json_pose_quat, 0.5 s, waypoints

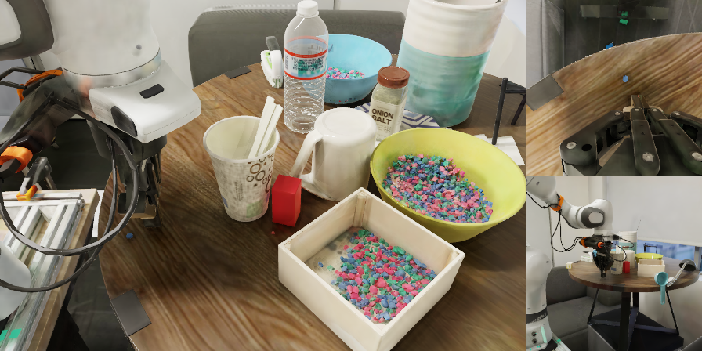R 328 -50 20, -2 0 -100, -1 100 0, 4. Camera 464 -421 407, 1 75 -66, 100 -4 -3
{"arm": {"position": [0.328, -0.050, 0.020], "rotation": [0.012, 0.007, -1.000, 0.002], "gripper": 0.004}}

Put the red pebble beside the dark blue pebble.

{"arm": {"position": [0.331, -0.049, 0.014], "rotation": [-0.001, 0.006, -1.000, 0.001], "gripper": 0.000}}
